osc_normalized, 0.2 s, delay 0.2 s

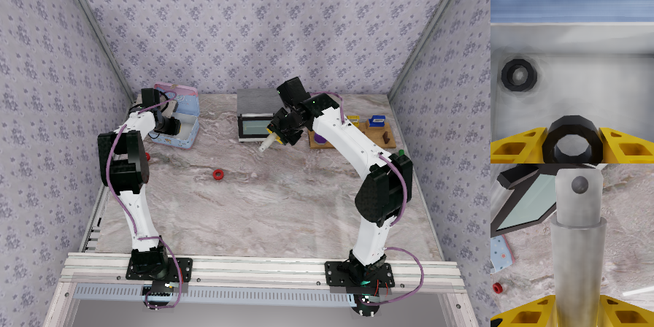R 384 -51 198, 34 35 -87, -51 -71 -49, 24. L 518 344 65, 53 -7 -84, -19 -98 -4, 31. Camera -167 13 906, 53 4 -85, 3 -100 -2

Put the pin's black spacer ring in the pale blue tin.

[0.000, 0.000, 0.000, 0.000, 0.000, 0.000, 0.75, 0.018, -0.001, -0.029, -0.002, 0.013, 0.001, 0.58]
